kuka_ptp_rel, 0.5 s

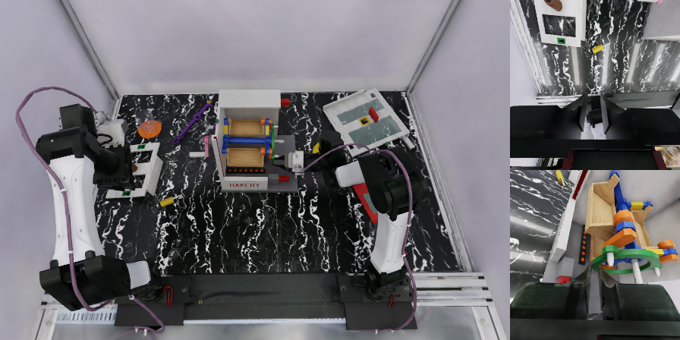R joints 17 114 48 42 -61 -57, 376 -44 82, 16 97 -20, 82 -2 58, 12. L joints 15 72 84 -83 10 12, 210 345 245, 36 -9 -93, 2 -99 11, 26. Camera -183 11 959, 52 1 -86, 0 -100 -1

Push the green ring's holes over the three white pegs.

R: PTP_REL {A1 -0.11, A2 0.12, A3 -0.13, A4 0.06, A5 0.83, A6 0.50}
R: GRIP(35.3)
L: GRIP(25.5)
